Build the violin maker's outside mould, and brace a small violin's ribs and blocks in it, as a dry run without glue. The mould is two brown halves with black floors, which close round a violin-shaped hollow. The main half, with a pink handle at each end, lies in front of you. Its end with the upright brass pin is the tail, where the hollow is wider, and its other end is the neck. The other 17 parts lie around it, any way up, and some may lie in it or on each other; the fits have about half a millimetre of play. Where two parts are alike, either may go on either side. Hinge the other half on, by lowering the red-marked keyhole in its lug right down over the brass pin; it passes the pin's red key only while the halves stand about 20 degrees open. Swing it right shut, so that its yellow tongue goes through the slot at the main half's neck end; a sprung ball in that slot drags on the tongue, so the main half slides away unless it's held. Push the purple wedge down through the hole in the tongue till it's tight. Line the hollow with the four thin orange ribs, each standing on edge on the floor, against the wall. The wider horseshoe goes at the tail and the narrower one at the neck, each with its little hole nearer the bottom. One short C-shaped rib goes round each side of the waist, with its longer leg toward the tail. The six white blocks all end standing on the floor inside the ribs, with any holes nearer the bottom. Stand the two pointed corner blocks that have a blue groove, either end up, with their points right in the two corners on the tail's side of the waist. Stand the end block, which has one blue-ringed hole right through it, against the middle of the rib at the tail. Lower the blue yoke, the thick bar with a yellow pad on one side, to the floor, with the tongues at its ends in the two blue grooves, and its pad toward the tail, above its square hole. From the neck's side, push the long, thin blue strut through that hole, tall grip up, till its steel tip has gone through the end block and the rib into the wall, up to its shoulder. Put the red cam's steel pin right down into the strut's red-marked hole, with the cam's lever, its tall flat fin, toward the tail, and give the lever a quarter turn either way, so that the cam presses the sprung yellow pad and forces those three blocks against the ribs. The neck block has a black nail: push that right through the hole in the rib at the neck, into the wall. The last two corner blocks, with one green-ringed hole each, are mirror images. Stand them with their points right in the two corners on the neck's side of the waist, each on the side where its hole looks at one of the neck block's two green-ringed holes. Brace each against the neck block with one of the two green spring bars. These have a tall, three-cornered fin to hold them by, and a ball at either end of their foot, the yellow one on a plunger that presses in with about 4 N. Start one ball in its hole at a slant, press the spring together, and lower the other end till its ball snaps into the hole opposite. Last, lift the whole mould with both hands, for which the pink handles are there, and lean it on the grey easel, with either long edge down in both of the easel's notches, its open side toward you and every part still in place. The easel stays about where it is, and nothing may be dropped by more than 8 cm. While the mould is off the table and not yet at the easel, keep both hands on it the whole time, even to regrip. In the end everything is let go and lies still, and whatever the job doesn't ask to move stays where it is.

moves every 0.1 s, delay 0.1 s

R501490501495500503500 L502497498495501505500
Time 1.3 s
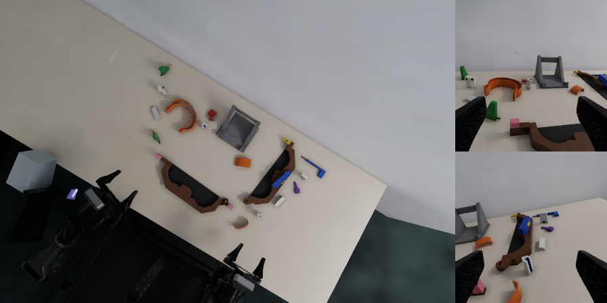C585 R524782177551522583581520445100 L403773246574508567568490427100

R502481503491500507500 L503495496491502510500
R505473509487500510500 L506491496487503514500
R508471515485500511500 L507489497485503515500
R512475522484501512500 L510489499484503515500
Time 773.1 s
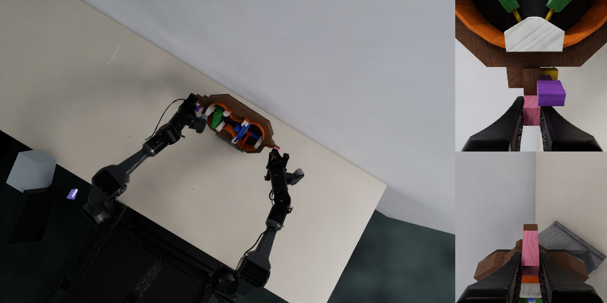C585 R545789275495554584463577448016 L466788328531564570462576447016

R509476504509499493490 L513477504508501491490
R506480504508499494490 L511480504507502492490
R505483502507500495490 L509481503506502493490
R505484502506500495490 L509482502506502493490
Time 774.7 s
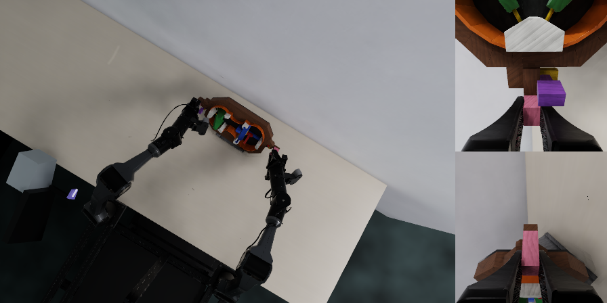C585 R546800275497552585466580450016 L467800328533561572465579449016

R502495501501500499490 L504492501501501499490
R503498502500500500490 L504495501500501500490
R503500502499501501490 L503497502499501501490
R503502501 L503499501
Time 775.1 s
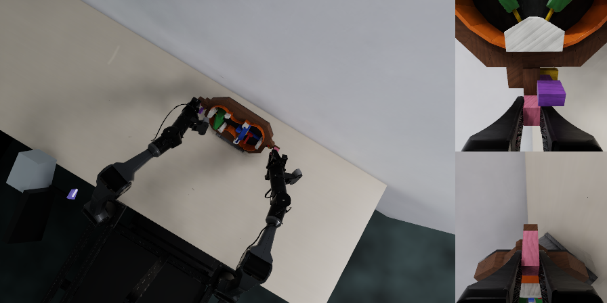C585 R546800275497552585465580450016 L467800329533562571465578449016

R502504501499500501490 L502502500
R502506500 L501505500499500501490
R501507500 L501505500
R501507500499500501490 L501505500
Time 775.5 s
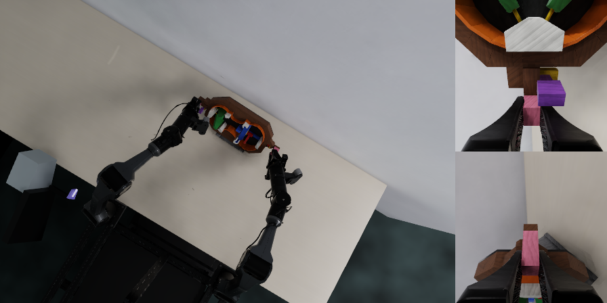C585 R546800275497553585465579450016 L467800329533562571464578448016

R501508500 L500506499
R501508500 L500506499
R501508500 L500506499
R501508500 L500506499
R501508500 L500506499
R501508500 L500506499
R501508500 L500506499
R501508500 L500505499
R501508500 L501505499
R501507500499500501540 L500505499499500500540
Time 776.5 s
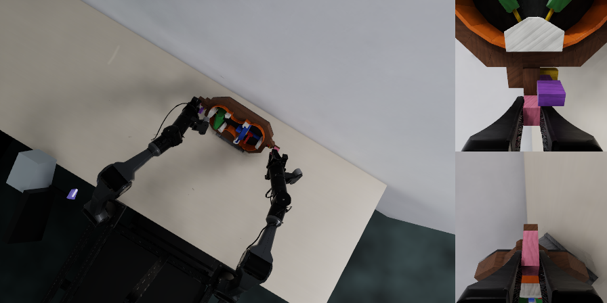C585 R546800275497553585465579450016 L467800329533563571464578448016

R501506500499500500540 L500504499500500500540
R501505499499500500540 L501502499500500500540
R501497499500500499527 L502494500501500499527
R502494499501500499513 L504490501502501499512
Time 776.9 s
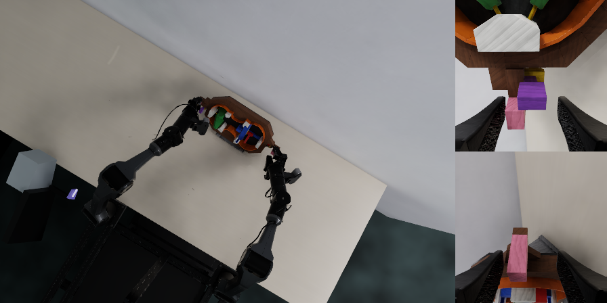C585 R546804275496554584464577448061 L466805328531565570463576446062

R502494499501500499505 L504489501502501499505
R502493498 L503488499
R502492496 L502486498
R502489491 L500483494
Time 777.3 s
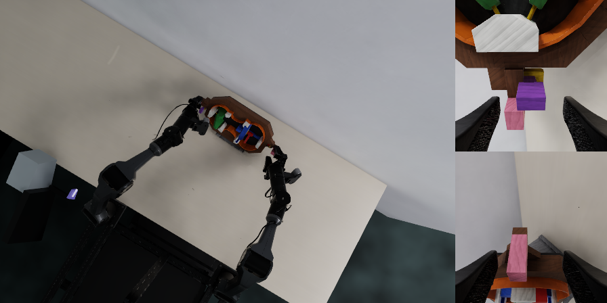C585 R546804275496554584463577448070 L466805328531565570463576446070

R503486487 L499480491
R503478480 L496471484502501498500
R505472473502500498500 L493464478502500497500
R506467466502500498500 L491459472502500497500
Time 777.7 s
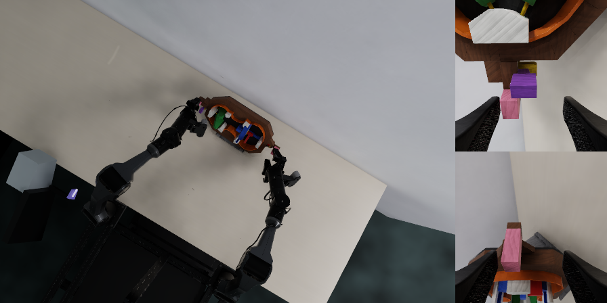C585 R545802271495555583463576447070 L464803325531566569463575445070

R506466462502500498500 L490457469503501498500
R505474472502499498500 L493466478503500499500
R504482484 L496476489
R503489494 L499484496
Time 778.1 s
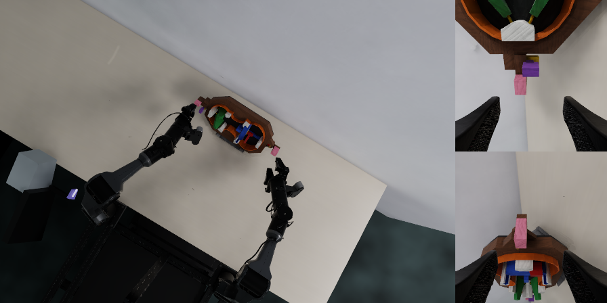C585 R546795262496555584463577448070 L461794317532565569463576446070

R502491496 L499487498
R502491497 L500487498
R502491497 L500486498
R503491497 L501486499
R503491497 L501486499
R502491497 L500486499
R502491497 L501486499
R502491497 L501486499
R503491497 L501486499
R503491497 L501486499
R503491497 L501486499
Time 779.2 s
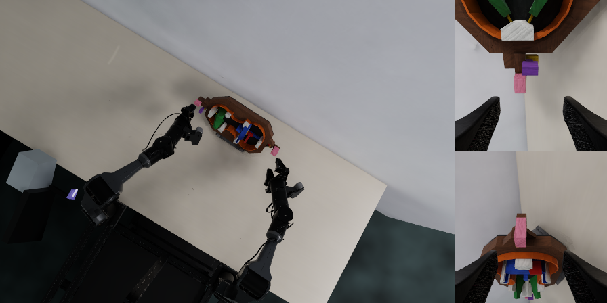C585 R546795261496555584464577448070 L461794317532565569463576446070

R502491497 L501487499
R502491497 L501490499
R502492497 L501494500
R502494498 L500497500
